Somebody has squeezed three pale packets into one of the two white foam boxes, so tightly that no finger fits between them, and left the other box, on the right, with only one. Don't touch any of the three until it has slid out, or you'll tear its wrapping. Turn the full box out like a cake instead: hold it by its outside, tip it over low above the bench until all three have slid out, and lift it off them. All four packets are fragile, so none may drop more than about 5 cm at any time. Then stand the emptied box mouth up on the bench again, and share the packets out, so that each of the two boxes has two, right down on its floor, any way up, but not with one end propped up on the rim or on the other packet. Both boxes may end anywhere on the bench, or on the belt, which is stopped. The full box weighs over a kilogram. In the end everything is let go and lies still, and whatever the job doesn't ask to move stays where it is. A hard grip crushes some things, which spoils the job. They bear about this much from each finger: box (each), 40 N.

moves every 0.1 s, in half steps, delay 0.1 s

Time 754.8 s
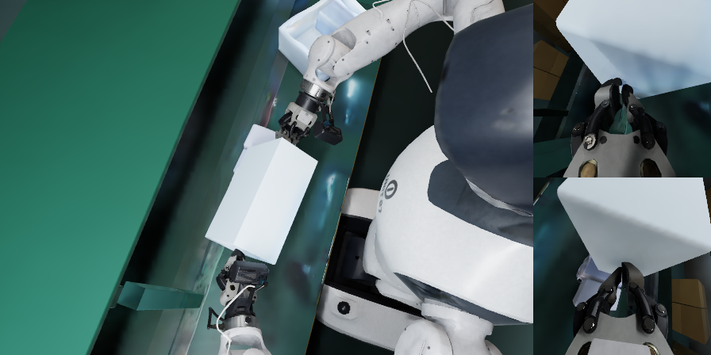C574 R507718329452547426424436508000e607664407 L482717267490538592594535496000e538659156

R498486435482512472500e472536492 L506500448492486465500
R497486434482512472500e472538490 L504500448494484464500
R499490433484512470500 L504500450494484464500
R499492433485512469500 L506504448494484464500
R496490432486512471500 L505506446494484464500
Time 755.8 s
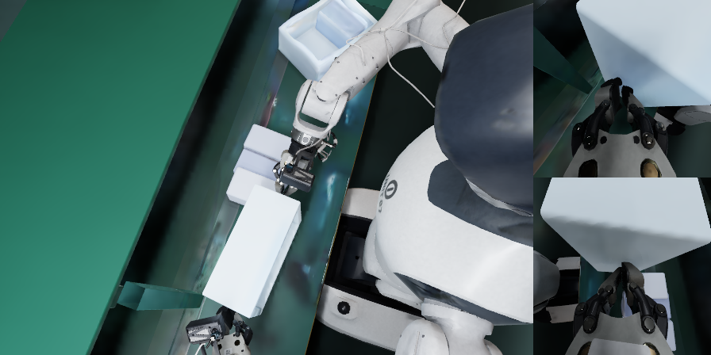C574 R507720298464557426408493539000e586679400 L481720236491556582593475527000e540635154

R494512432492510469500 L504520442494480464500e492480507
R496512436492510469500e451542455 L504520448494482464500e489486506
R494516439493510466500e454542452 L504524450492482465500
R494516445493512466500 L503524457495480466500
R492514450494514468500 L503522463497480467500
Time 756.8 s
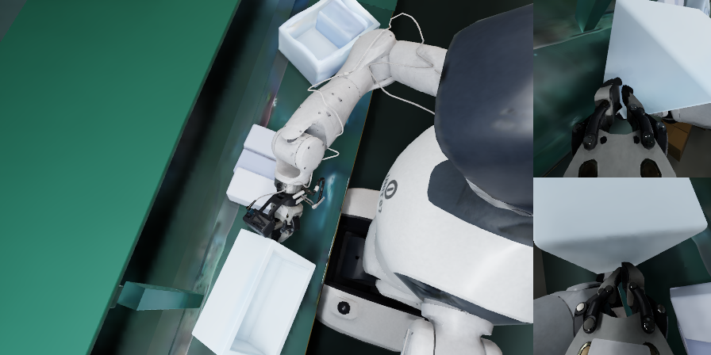C574 R507732274485566426432547556000e567694381 L481731212500568573546435561000e538639154

R495528472496516468500 L497530486501476470500
R493530473496516470500e496528461 L498532488501474470500
R494532475496516470500e497528461 L495530491501474470500
R494532477496518470500 L496532493501474470500
R493534479498520469500 L495532497503474472500
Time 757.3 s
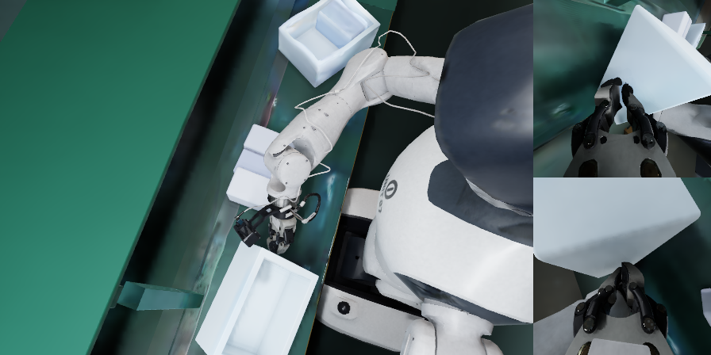C574 R508740268495568427457565563000e564699373 L481740206503571571512430570000e541653154

R494532483496522470500 L498532501503474472500
R495532485497522472500 L501534504501472470500
R492532490497526472500 L502534506501472470500
R492530490497526472500 L502532506501472470500
R496530493497526472500 L503532508501472470500
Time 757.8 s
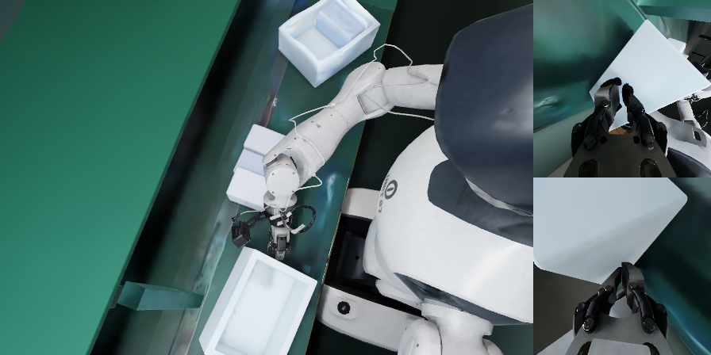C574 R508750265499568427489573568000e565704366 L479749204503572570476433570001e541664156

R496530493497528472500 L503532508501474472500
R493534498498524475500 L502538506503478476500
R495538497497520480500 L501540504503480478500
R493530504499512490500e516516484 L500528500502490487500
R497520509 L500516494
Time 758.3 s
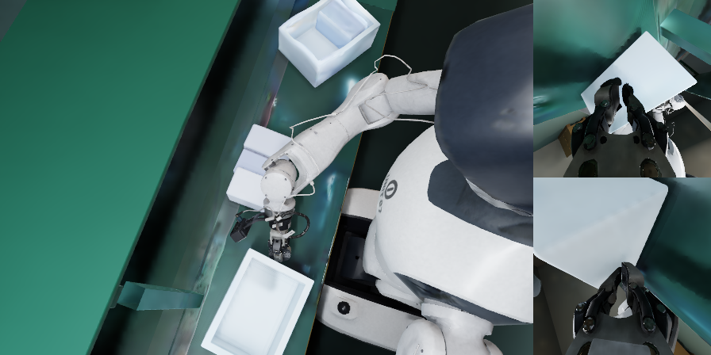C574 R509758264500568426518572567000e569708362 L478757203503571570449441562001e540671159

R501506521 L492506484
R505502534 L489502474
R504476539 L487472473
R506448536 L487446473
R500414525 L489412480
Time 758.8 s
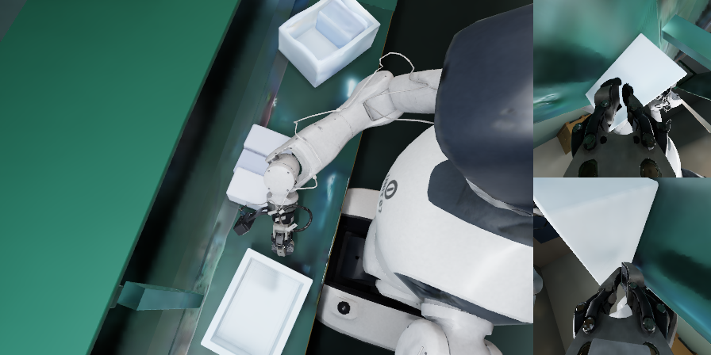C574 R511756269501567426519573566000e572708364 L477755199504571571448441562001e539671160

R494392519 L498394488e508406466
R487380504 L505386503e506384468
R484382495 L514390510
R484428495e479492492 L516438509
R487472500e494500494 L511486501
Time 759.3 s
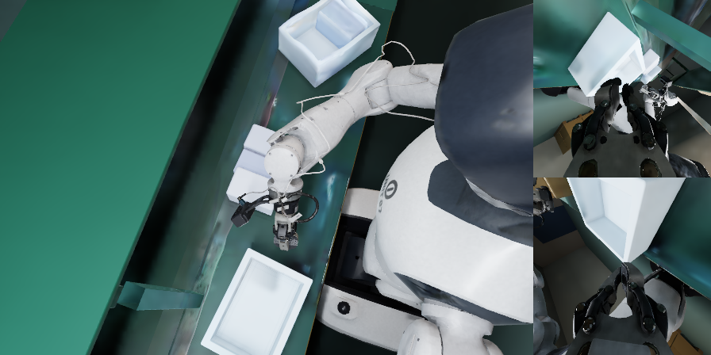C574 R511731270500567426519572566000e568705369 L475729198503570571448440561001e540649154

R493500504 L507506502
R493502504 L505502503
R494502506 L504502501
R494502506 L503502501
R495502504
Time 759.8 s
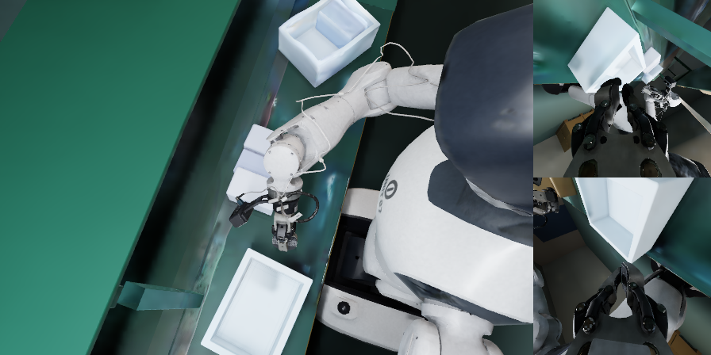C574 R511729269500567426518573566000e568704368 L476728198504571570448441562001e539646154

R495502504
R497502503
hold
hold
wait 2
R501498515504492505540 L509494528501500491540
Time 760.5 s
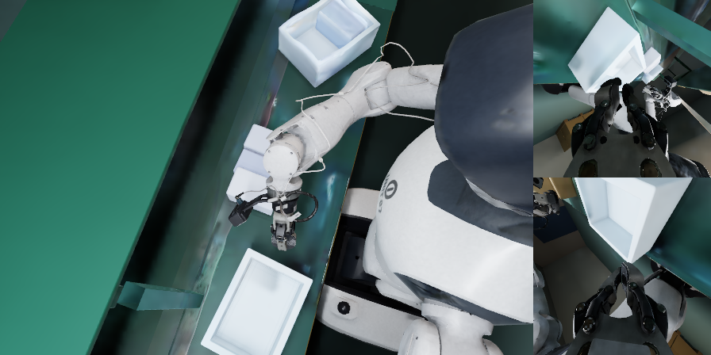C574 R510729270499567426519573566000e567704368 L476728198504571570448441562001e539646154

R501496529507482508540 L521488556503502482540
R501496535509478509540 L522480573504504482540
R500500525508486506540 L510482549503502491540
R501500527508486506540 L512486549502504493540
R503498533509482509540 L518488561501506489540
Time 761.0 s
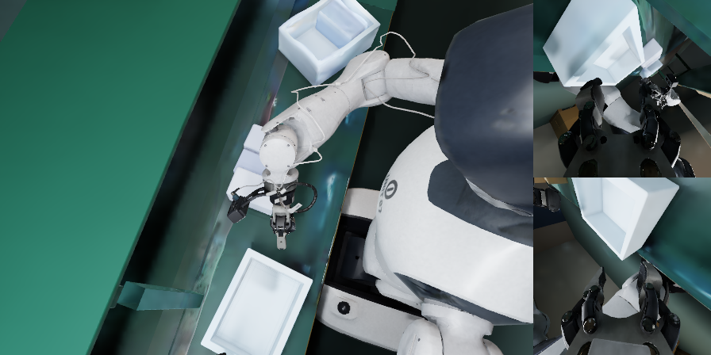C574 R511729276505571430506570571064e564699373 L481726210514569571441448562066e539649154

R501498540512480511540 L521484575504506488540
R503498527509486508534 L511486553504504492532
R501498529507488508520 L512490549501506496517
R504498537509482509507e487458532 L518490561501508496506
R502498544512480511500e485448537 L525488574503510495500
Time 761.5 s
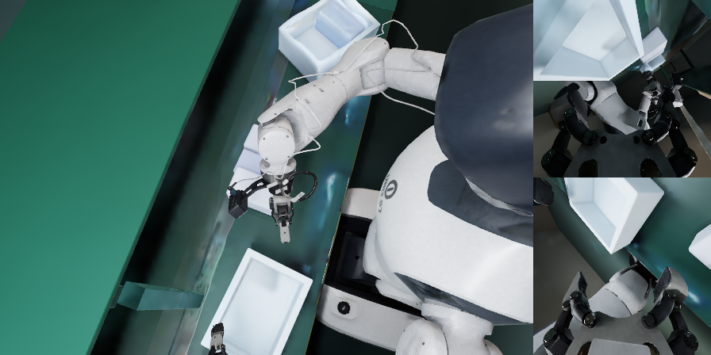C574 R511728284508576436490564576120e562693378 L485724224523567570439453564118e538655155

R500498532509488509500 L516494549501506497500
R501498535507488508500 L515496550500508500500
R506498542510482511500 L520498559498510501500
R503498552513482513500e500454532 L525496576501512502500
R503496533507488508500e498458526 L516496549501508502500
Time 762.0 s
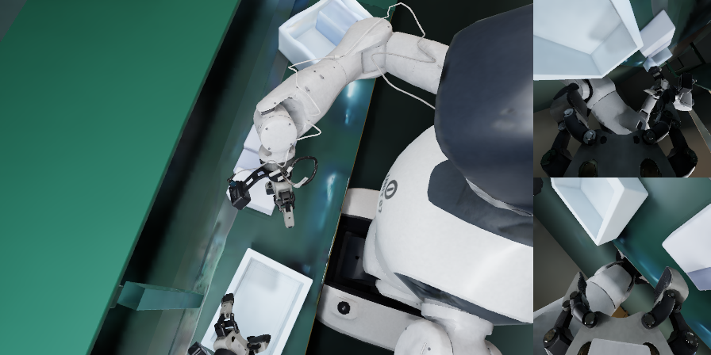C574 R511728294509582444473556578120e561684384 L491723238529567568443455569119e536662157

R501498542510490511500 L516498549499510504500
R503498554511486515500 L520504559496514508500e477516518
R504498564511484515500 L527502575498516507500e472522522
R504498543508490510500 L518500549497510505500
R503498546509494509500e516460528 L518504549497512509500
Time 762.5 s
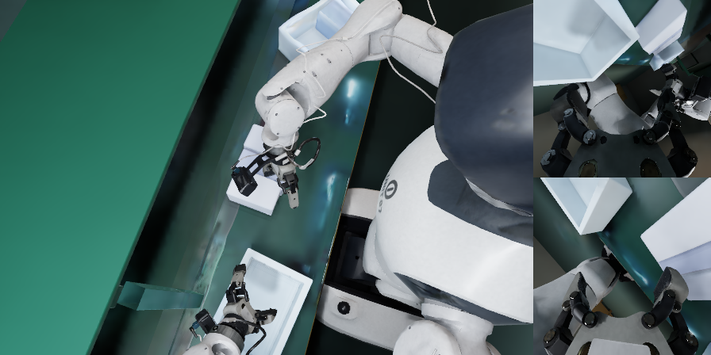C574 R511727307505587451459546579120e564676392 L496724253533570563452455575119e532668162

R503498560511492513500e527454535 L519510557494516515500
R501498578514492516500 L528508573494518515500
R502500550510496511500 L518504549497512509500
R504500549509500509500 L517504545497512511500e475504521
R506500561510502511500 L516512547493514517500e468504525
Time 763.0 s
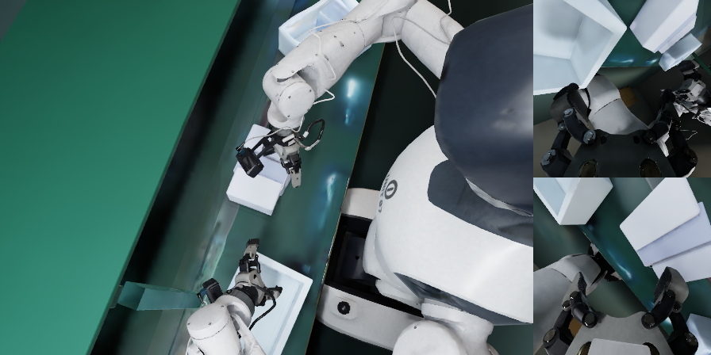C574 R511727321497591459451534580120e570669398 L501727265532576556465455582119e527674168

R502500575511504513500 L526510559491518518500
R503498547507502508500e532472521 L515506539496512512500
R503500547506506506500e534474518 L513506532494512513500
R504500562509510509500 L513512538493514517500
R502502575511516509500 L520512548492518520500
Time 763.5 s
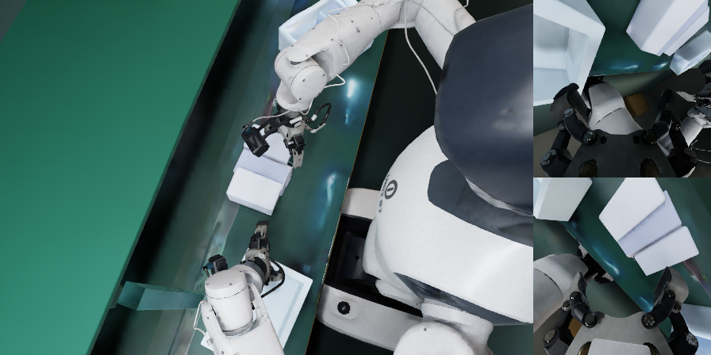C574 R511727335487593467452524584120e580664404 L505730276527584547480457588119e518671174

R503502546506510506500 L515508531494512513500
R503502546508514504500 L513508527492512515500
R503504560509520503500 L512514536490514520500
R503504566509522503500 L518514540490516520500
R503504566509528503500 L516518543489518523500
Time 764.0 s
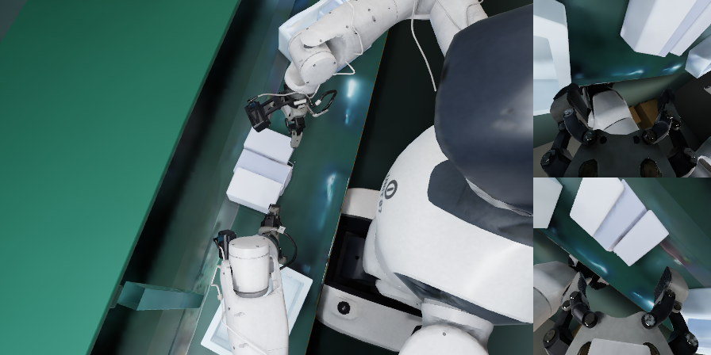C574 R511727351478595477464514592120e590661407 L509734285519590539497461592119e507664184

R502506571511532503500 L518522549486520528500
R503504546508520499500 L515512533490516520500e458450571
R503506541508522497500 L512514530488516521500e465450579
R502506550509530497500 L510520537485516526500
R503504539506522498500 L512514530490514520500
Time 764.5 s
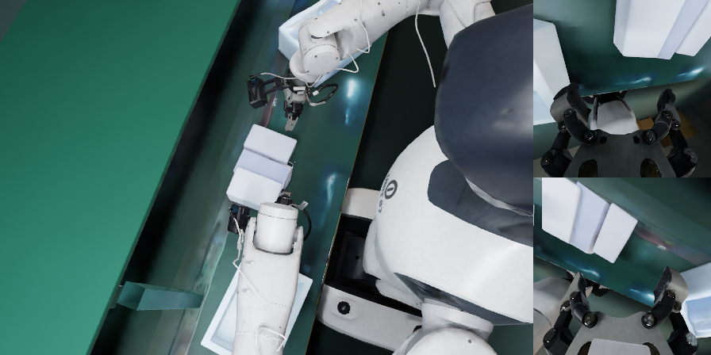C574 R511728365473596491487506599120e596660408 L513739295505596527516473595119e496653202

R503504533505518496500 L508512525491512518500
R503506535507522496500 L506516525489510518500e490464583
R501504534507522496500 L509514528490512520500
R502504518503512497500 L501508516494508515500
R500502513501510497500 L504508513494506508500e502474550
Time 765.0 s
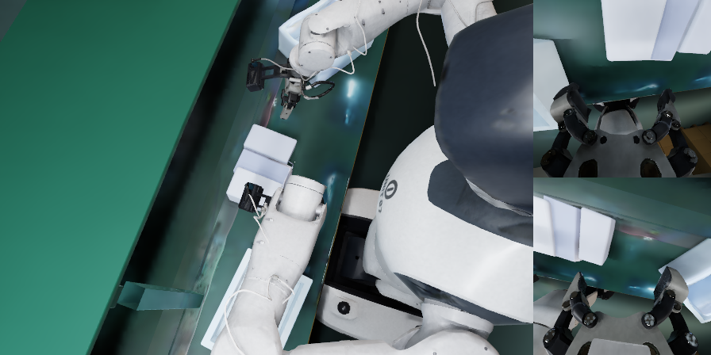C574 R511729374475597501506500600120e597659408 L516742302491598519529484594119e493647222

R501504515503512497500 L503510514495506510500e503468554
R501504515503510497500 L499506515496506512500
R501502510501508497500 L501506510494504508500
R501502508501508497500 L501506510496504508500e508472544
R501502508501508497500 L504506511498504507500e512464549
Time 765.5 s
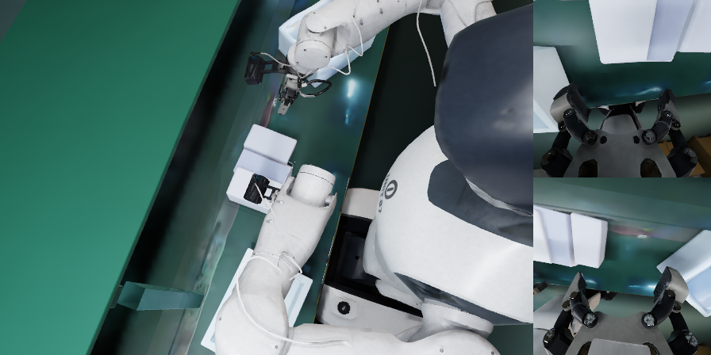C574 R511729378477597505515498599120e597659408 L517745304485598515534491594119e494643233

R501502508503506497500 L497504509497504509500
R501502508503506497500 L499504509496504508500
L500502506e509480527
Le508480516
L494498500
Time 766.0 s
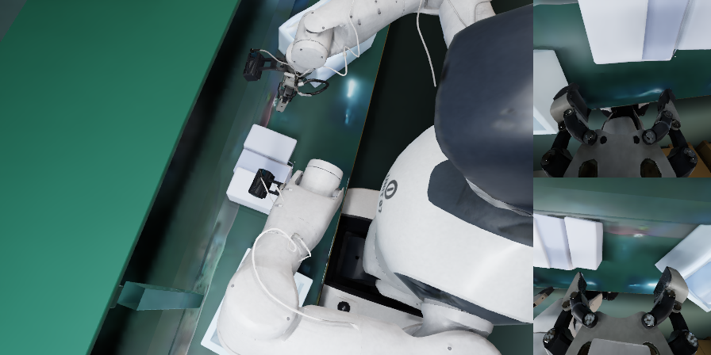C574 R511729380479597508520496598120e596659408 L518746306481597513537495593119e496638241

hold
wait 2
L499528503500498500500
L499556503500496500500
L500574500499494498500
L499574503499494498500e515526544
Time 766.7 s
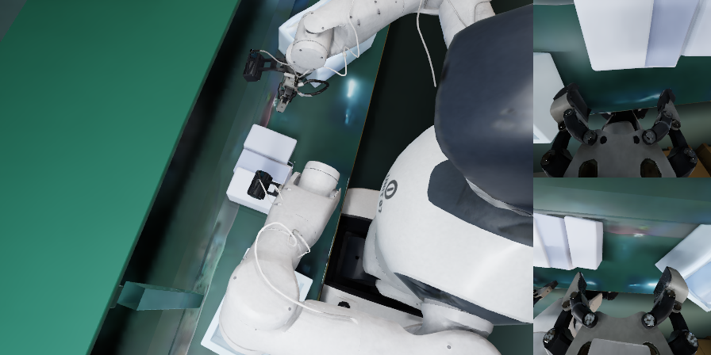C574 R512729380479597508520496598120e595659408 L517752307480597513536495593119e497640244

L476552510e517500545
L450526515
L432508523
L436502523
L432498525e511484522
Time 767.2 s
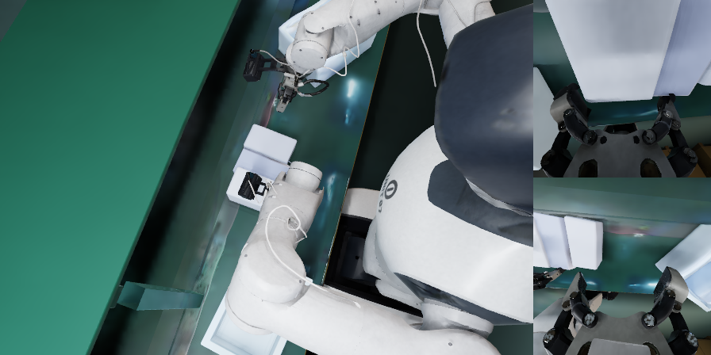C574 R512729380479597508520496598120e595659408 L510762310483598512534494594119e499643250

L423496523500498506500e511484520
L448494515500500506500
L456494513
L460494511
L454494513
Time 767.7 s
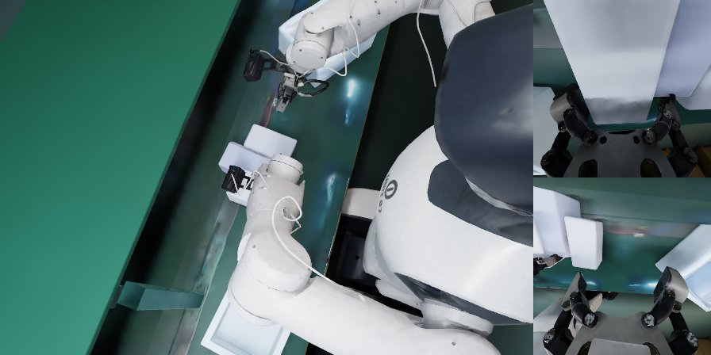C574 R512729380479597508520496598120e595659408 L499761314482598512534495594119e500641253

L467496509
L473496507
L475496506
L472494505
L474494504
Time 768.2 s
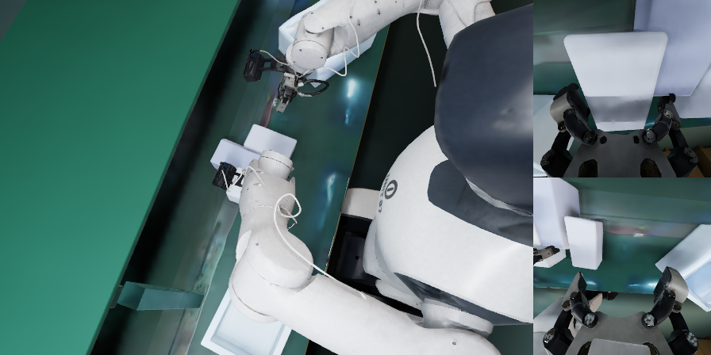C574 R512729380479597508520496598120e595659408 L493761316482598512534495594119e501641254

L476496504
L476496504
L476496504
L476496504
L482496502
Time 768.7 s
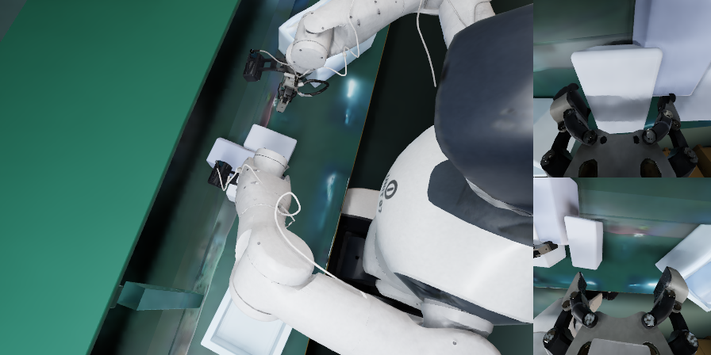C574 R512729380479597508520496598120e595659408 L490760317482598512534494594120e501641255

L487498500
L489498499
L489498499
L492498501
L492498501
L492498501
L494498500
L496498499
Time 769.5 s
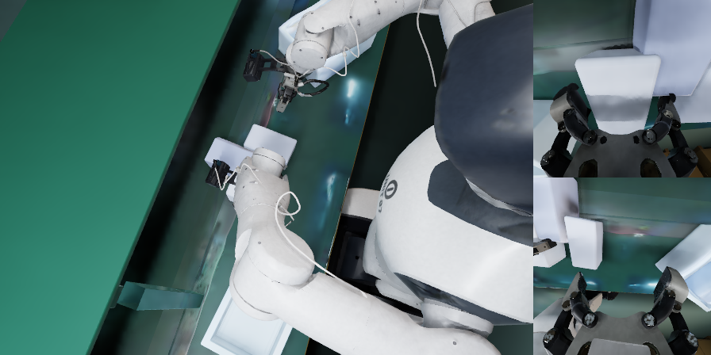C574 R512729380479597508520496598120e595659408 L489760317481597512534495594120e501641255

hold
hold
hold
hold
L507500496500498500490
L515500493500498500490
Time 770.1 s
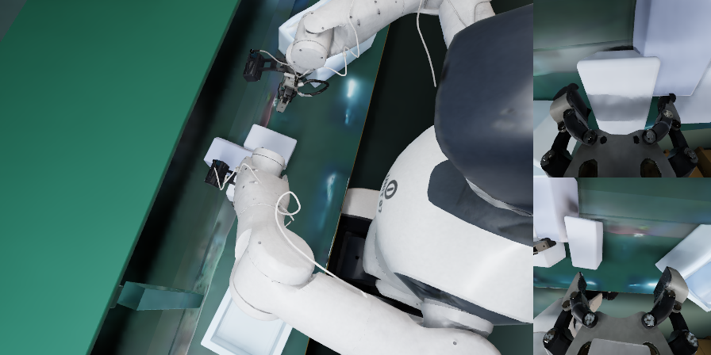C574 R512729380479597508520496598120e595659408 L489760317480597513534495594119e501641255

L513500496499500498481
L511500501499500498481
L509502501501500497481
L509502501501500497481
L506502500499500498481
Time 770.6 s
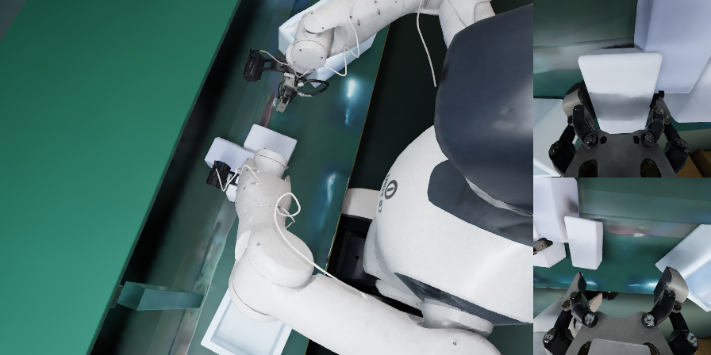C574 R512729380479597508520496598120e595659408 L489760317479597512533495594090e501640254

L507502502499502498481
L507486502499500498481
L506470500499500498490
L503432491498500501490
L500404481496500501490
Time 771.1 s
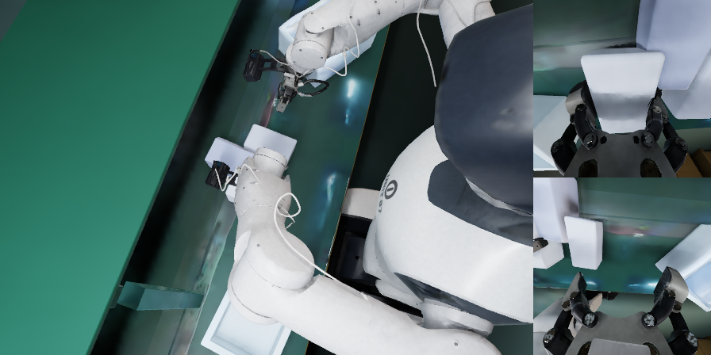C574 R512729380479597508520496598120e595659408 L489756315479597511533497594086e501637253

L496390474496500501490
L494388468
L498432482
L503474497
L511498503
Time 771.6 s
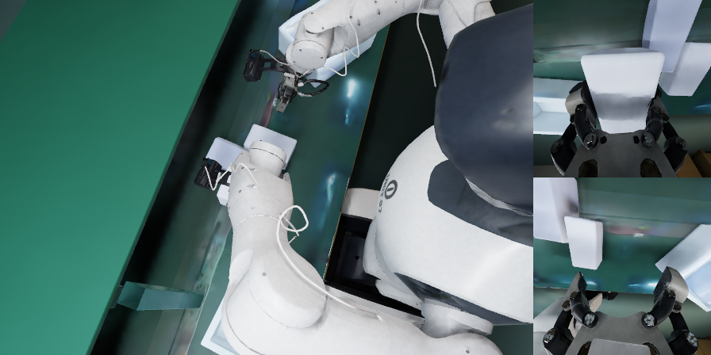C574 R512729380479597508520496598120e595659408 L486735309477597508532499595086e501620245

L512500504
L510500505
L509500503
L507500502
L505500503
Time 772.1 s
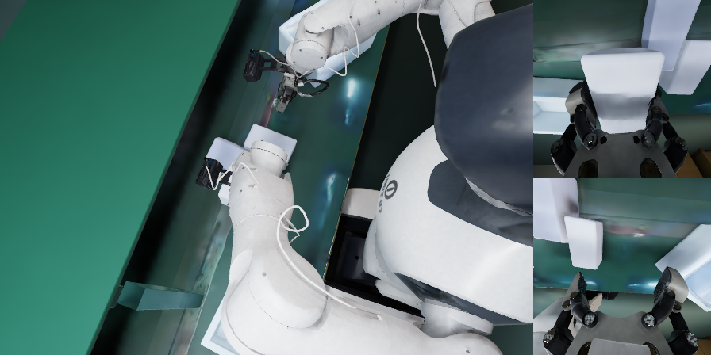C574 R512729380479597508520496598120e595659408 L487735309478597509532499595086e501620245

hold
hold
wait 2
R485506488 L500484475
R472512473498502501500 L500468449498502501490
R466516467498502501500 L496458436
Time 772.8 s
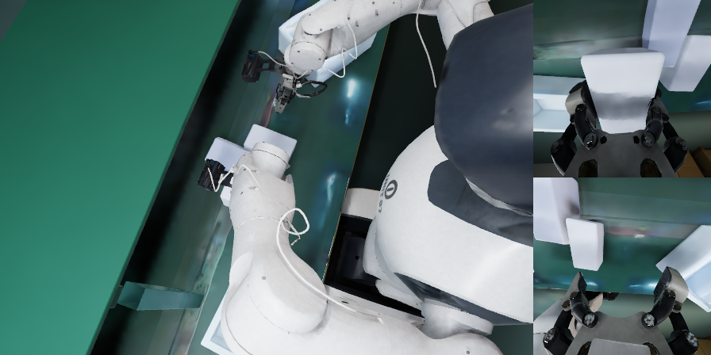C574 R510730378479597508521496598120e593660407 L488733306479597508533499594086e502618243

R466518467499502498500 L494468432
R466518467499502498500 L495478428500502500490e513454451
R468518466 L497482427e516456453
R468518468499502498500 L494486424
R466518467 L496492423501502502490
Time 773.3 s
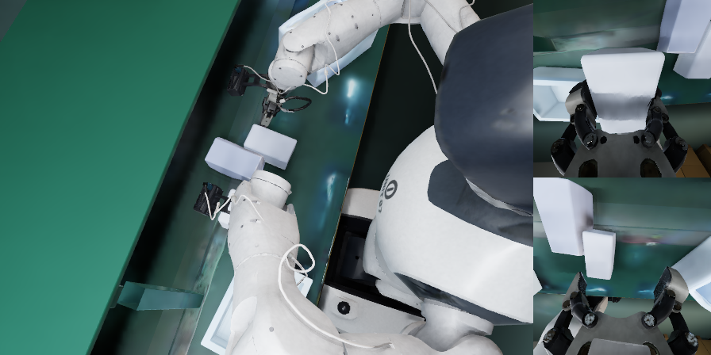C574 R501734370479598508523497597120e582663404 L488727290479597508535499594085e504608230

R466518467500502500500 L498496423
R466518467500504500500 L498496423
R466520469 L498498423498502501490
R466518469497502499500 L498500425
R468520468 L498500425e513496432
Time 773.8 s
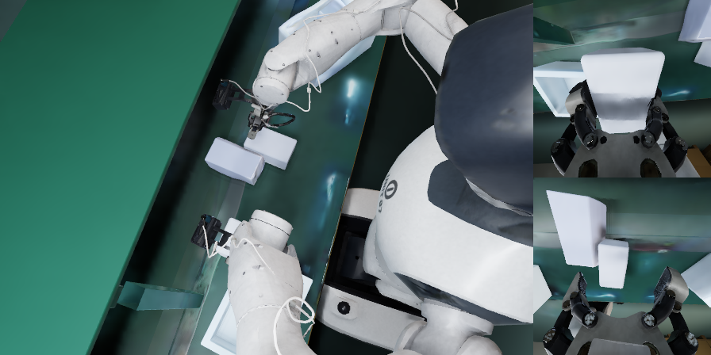C574 R492738362480598508525497597120e570666399 L488726271479597509537500593085e506603215

R466518467e458504474 L498500423500500500490e516498427
R466518467499502498500e458504474 L500500424
R465516472 L502500423499500498490
R465518470500504500500 L499500422
R466520469 L498500423500500500490
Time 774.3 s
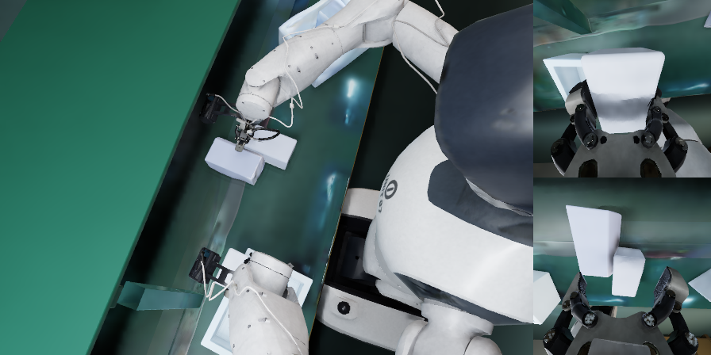C574 R484742354481598508527498596120e561668392 L488726253479597509538500592085e511602200

R468520466499504498500 L500500424e534498436
R466520469 L500500424500502500490e536500437
R469518470 L501500432
R481514481 L500498456
R484510484498502501500 L500498462
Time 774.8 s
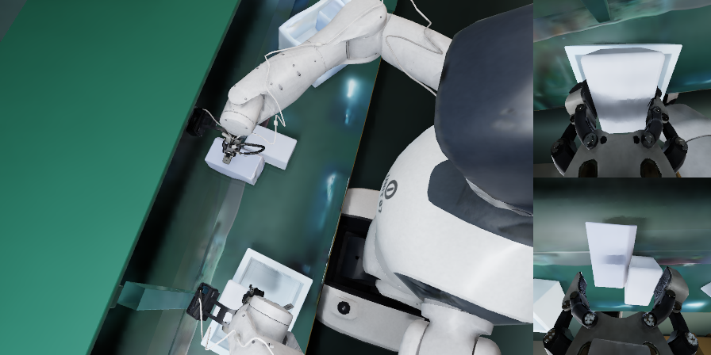C574 R476746347482598508529497596120e552671384 L488726236479597509540500592085e519600188

R485510486 L501500464
R484510484 L500500462
R487508485 L501500470
R490506489 L501500477
R492504490 L500500481
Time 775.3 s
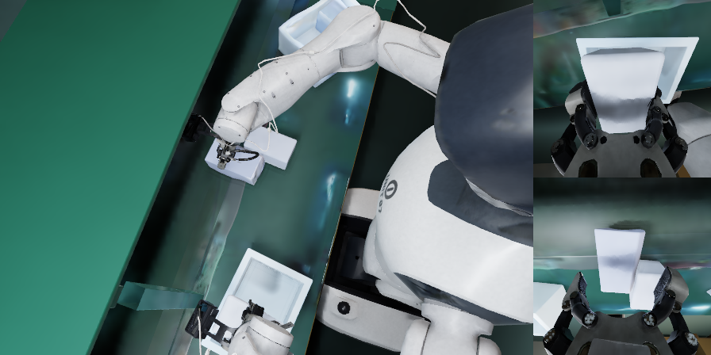C574 R473748344482598508530498595120e550673381 L488726228479597509540500592085e523599184

R494504494 L501500485
R494504494500502500500 L499500485500502500490
R494504494 L500502487
R493504492 L499502485
R494504494 L499500485
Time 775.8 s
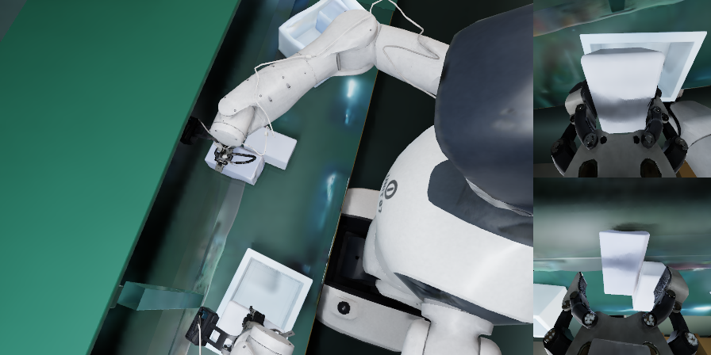C574 R471749343482598508531498595120e548673378 L488726225480597510541500591085e525598183

R497502497 L499500490
L499500496
hold
hold
R499524498 L497530499
R497544499 L496560499
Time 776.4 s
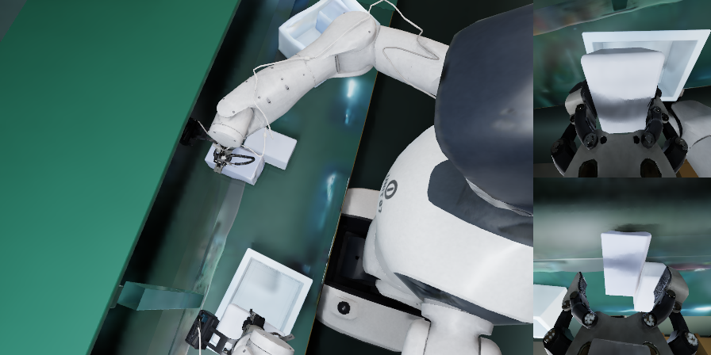C574 R470750342482598508531498595120e548674377 L488727223479597510541500591085e524599183

R502544499497502499500 L502560499
R502540499 L504560499
R501540497 L500564500
R504542494 L503564497
R503526497 L504540499
